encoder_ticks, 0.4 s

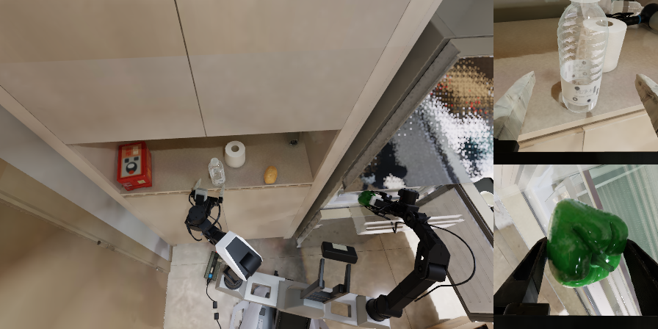R joints 1 103 -76 17 30 -75, 430 -241 230, 54 51 -66, 83 -21 52, 70. L joints 60 78 -33 -49 -60 -5, 293 482 378, 100 -2 -5, -2 -100 0, 100. Camera -123 249 1311, 50 10 -86, 19 -98 0
2057,3223,1180,2244,2384,1192,70,2731,2930,1669,1492,1370,1996,100

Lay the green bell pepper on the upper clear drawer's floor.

2060,3229,1170,2257,2385,1192,29,2734,2928,1673,1492,1372,1995,101
